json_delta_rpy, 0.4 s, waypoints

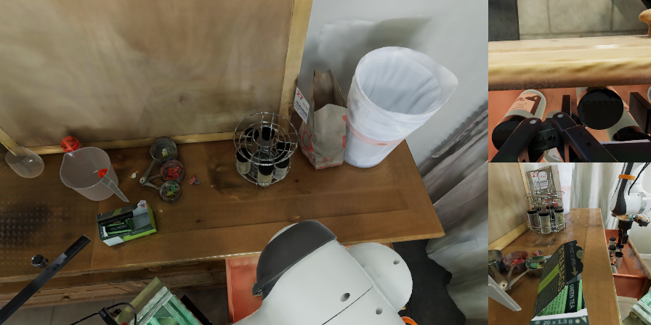R 396 -141 -154, 1 1 -100, -74 68 0, 59. Camera 139 -4 896, 37 32 -87, 66 -75 0

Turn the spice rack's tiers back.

{"arm": {"position": {"x": 8.9, "y": 30.1, "z": 123.4}, "rotation": {"roll": -0.2, "pitch": 0.1, "yaw": -1.0}}}
